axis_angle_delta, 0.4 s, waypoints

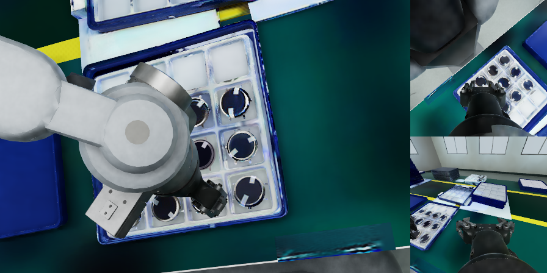R 296 -344 166, 77 21 -60, 27 -96 1, 102. L 181 -8 30, -13 12 -98, 65 76 0, 45. Camera 114 -225 697, 22 29 -93, -12 -94 -32

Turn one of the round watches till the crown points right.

left position: 0.0 0.0 1.2; rotation: 0.01 0.16 0.99 14.6; gripper: 3.4
